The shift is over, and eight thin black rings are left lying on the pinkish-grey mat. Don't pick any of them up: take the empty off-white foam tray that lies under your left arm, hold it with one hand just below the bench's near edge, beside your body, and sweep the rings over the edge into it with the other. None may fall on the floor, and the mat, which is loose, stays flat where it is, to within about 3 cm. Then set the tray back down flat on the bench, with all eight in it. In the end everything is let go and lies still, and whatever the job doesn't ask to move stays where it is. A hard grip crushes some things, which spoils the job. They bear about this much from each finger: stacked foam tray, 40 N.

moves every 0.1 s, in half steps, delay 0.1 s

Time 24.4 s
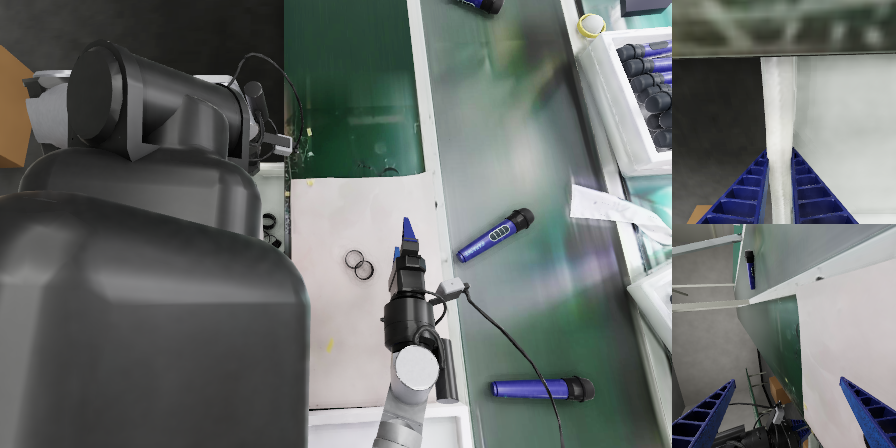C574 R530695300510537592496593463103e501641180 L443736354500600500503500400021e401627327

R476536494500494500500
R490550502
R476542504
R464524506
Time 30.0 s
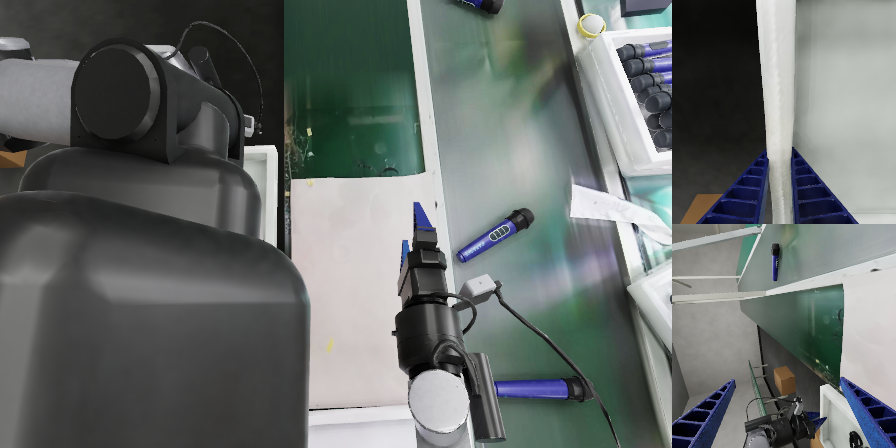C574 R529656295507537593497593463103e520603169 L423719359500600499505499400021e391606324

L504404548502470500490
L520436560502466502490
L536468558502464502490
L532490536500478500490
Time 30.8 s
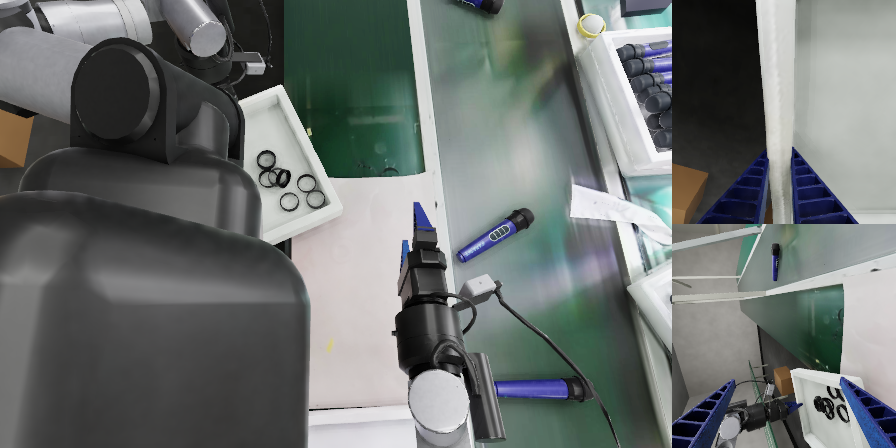C574 R529656295507537593497593463103e520603169 L435702377500600500545500411021e396603338

L542504542500468500490
L542502538502478498490
L536502536500476500490
L544504544500468500490
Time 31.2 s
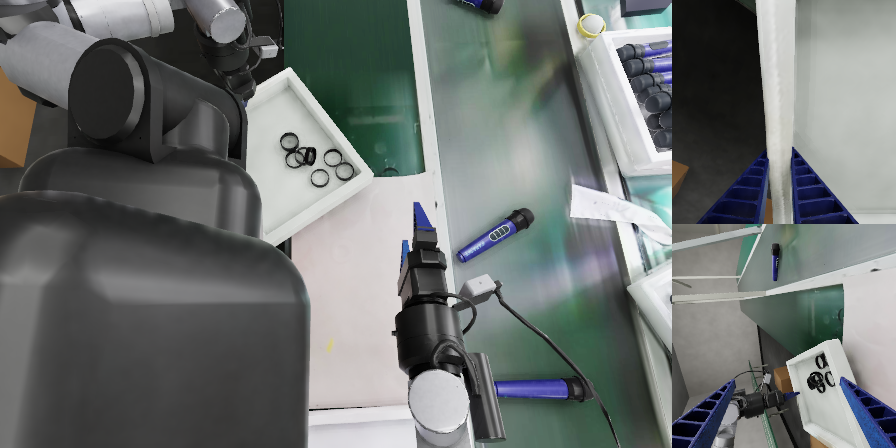C574 R529656295507537593497593463103e520603169 L442703384499600499562500422021e402607345

L542502538500476498490
L538504536500476500490
L544504544500468500490
L540502536500476498490
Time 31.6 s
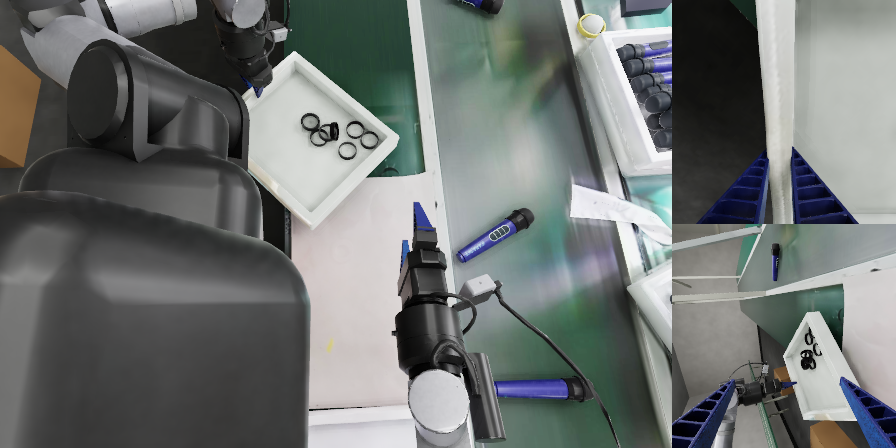C574 R529656295507537593497593463103e520603169 L450704391499600500575500434021e409610351

L536504534500476500490
L544506544500468500490
L542502538500476498490
L536504534500476500490
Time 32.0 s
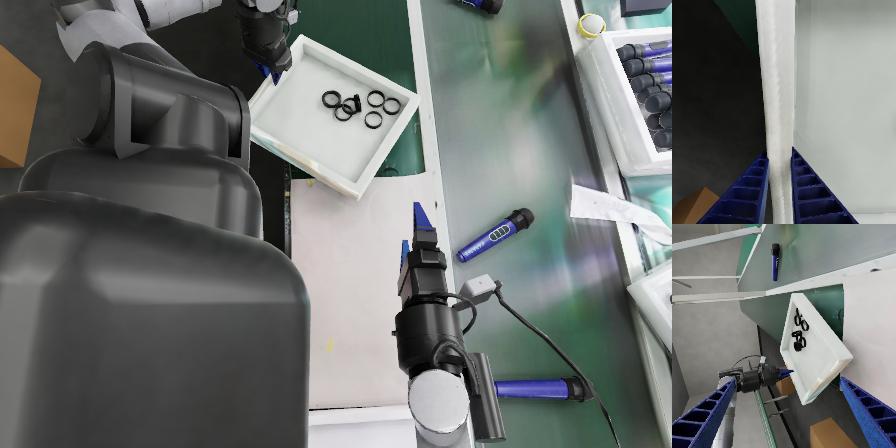C574 R529656295507537593497593463103e520603169 L459704399500600500586500449021e418614358

L542506542500468502490
L540502536500476500490
L532510530500480498490
L528518528500478500490e546522512
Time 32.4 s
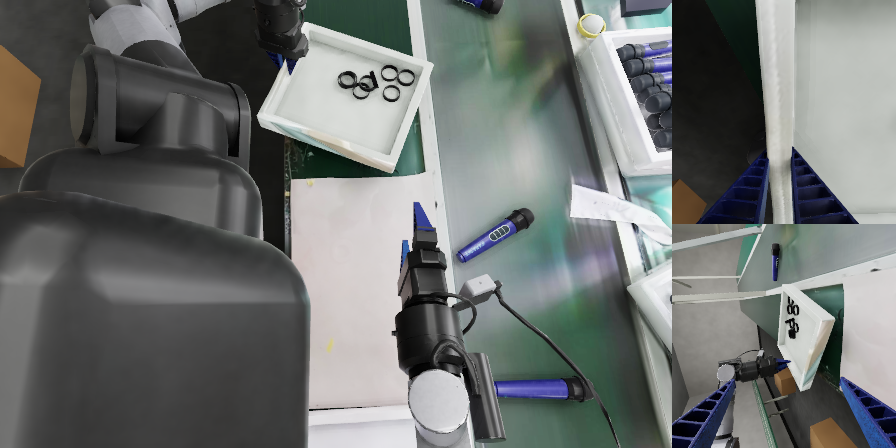C574 R529656295507537593497593463103e520603169 L467705406500600500594500466021e427616362

L532516530500480500490
L522510518498486500490
L510516510500492500490
L502520504
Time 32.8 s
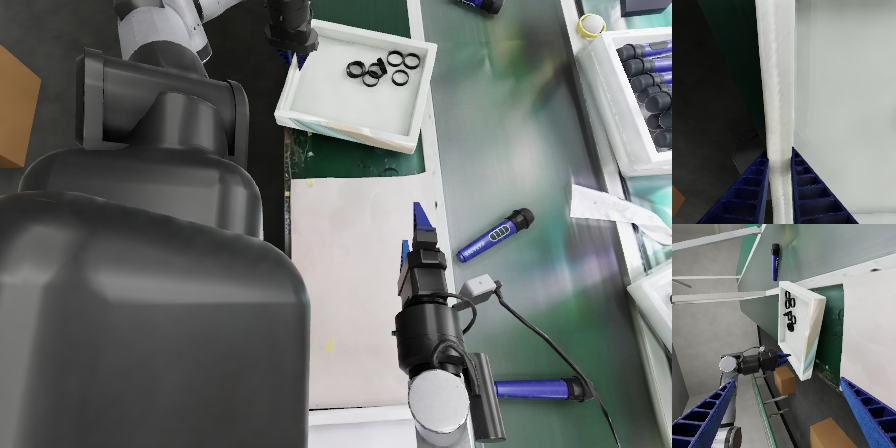C574 R529656295507537593497593463103e520603169 L472708411500600499597500477021e435619364

L502520502
L500518502
L500516500500498500490
L500514500
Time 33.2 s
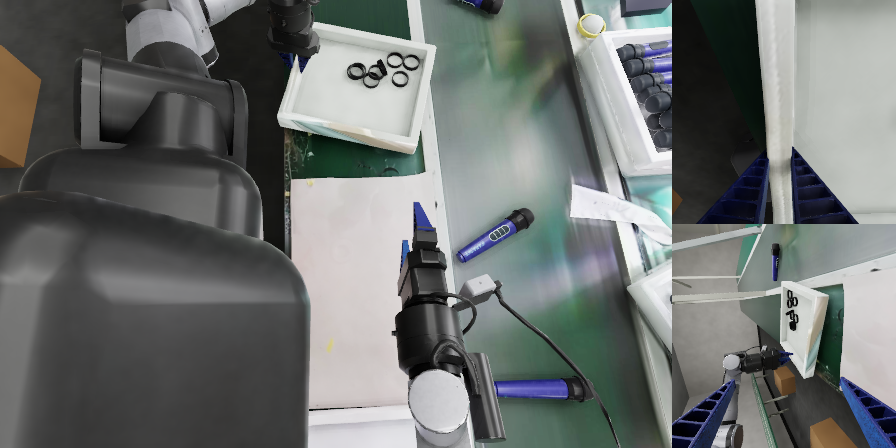C574 R529656295507537593497593463103e520603169 L472711412499600500597500478021e437621364

L500514500
L500514502500498498490
L500512500
L500506500
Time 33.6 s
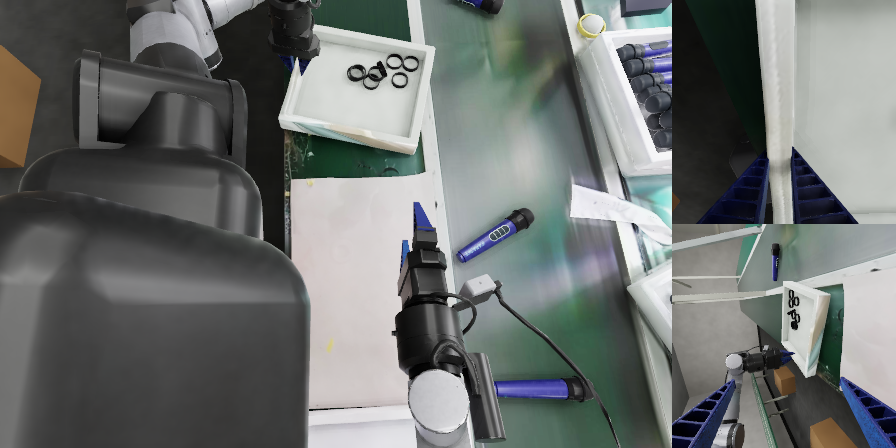C574 R529656295507537593497593463103e520603169 L472714412500600500598500479021e438622364

hold
hold
hold
L500502500500498500531
L500502500500498500531
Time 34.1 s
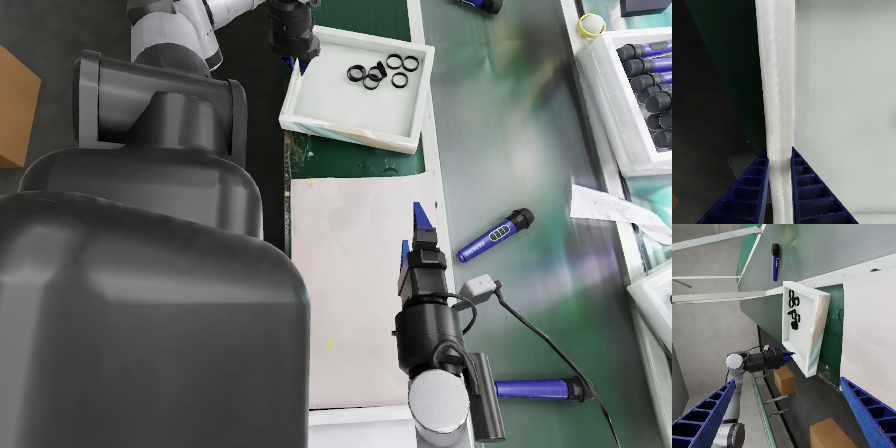C574 R529656295507537593497593463103e520603169 L473714412500600500598500479024e439622364

L498502498500500500523
L496502498500500502505
hold
hold
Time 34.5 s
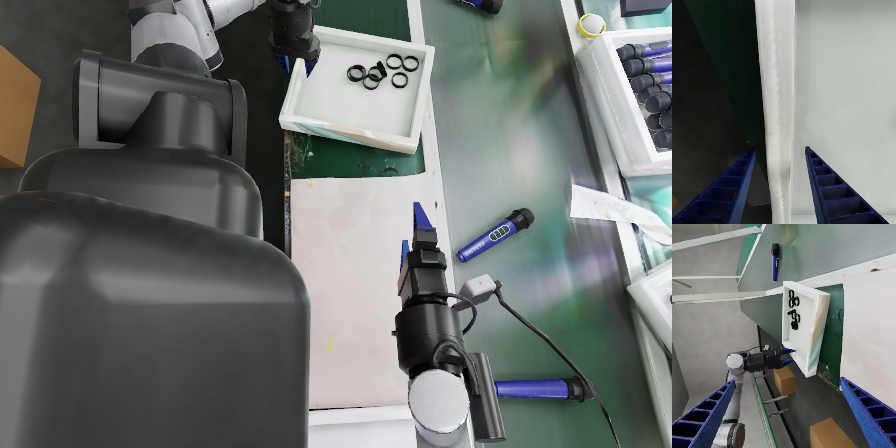C574 R529656295507537593497593463103e520603169 L473714412500600500598500479050e438622364

hold
L500480500
L500460500
L500434504
L500420502
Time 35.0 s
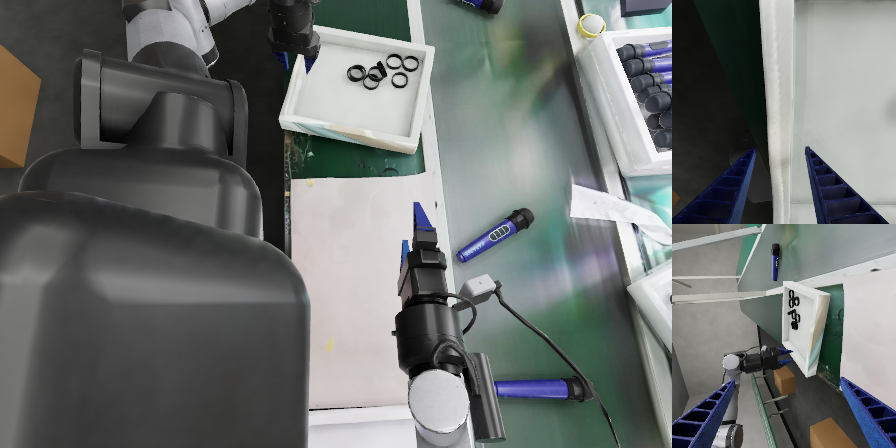C574 R529656295507537593497593463103e520603169 L472709411499600499598501480050e437620365

L500412504500502498506
L500412502500502498506
L498450502
L500484502
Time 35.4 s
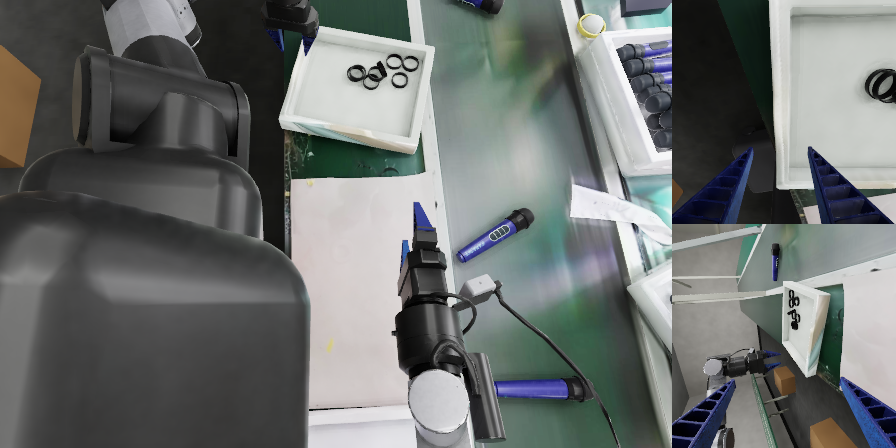C574 R529656295507537593497593463103e520603169 L473693412500600499598500479055e432613366

hold
hold
hold
hold
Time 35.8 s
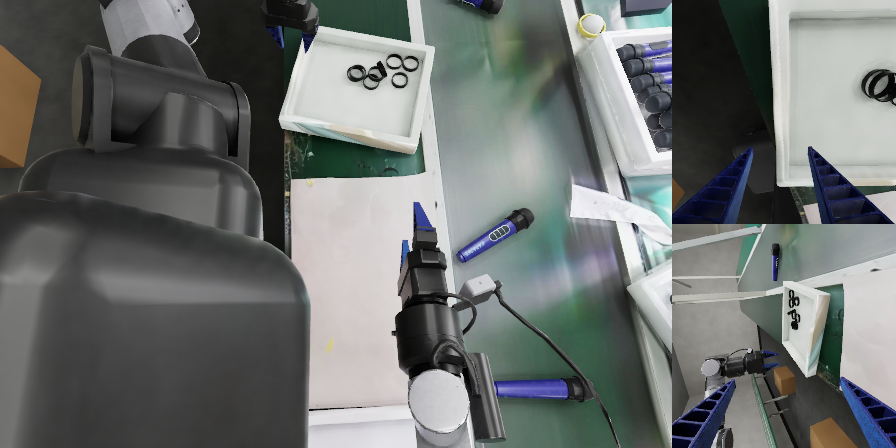C574 R529656295507537593497593463103e520603169 L473692412500600500598500479055e432612366

hold
hold
hold
hold
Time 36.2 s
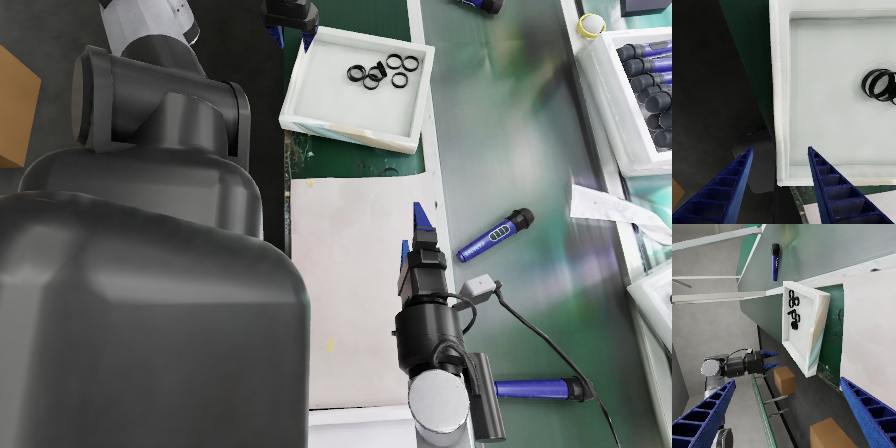C574 R529656295507537593497593463103e520603169 L472692412500600500598500479055e432612366

hold
hold
hold
hold
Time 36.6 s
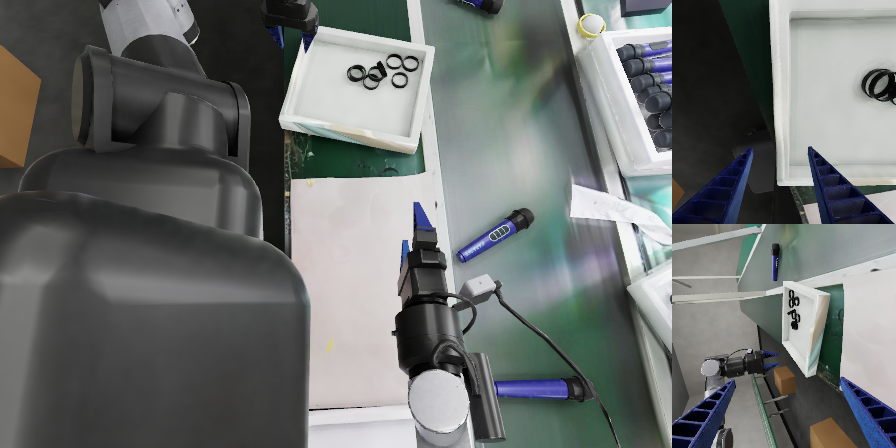C574 R529656295507537593497593463103e520603169 L472692412500600500598500479055e432612366

done
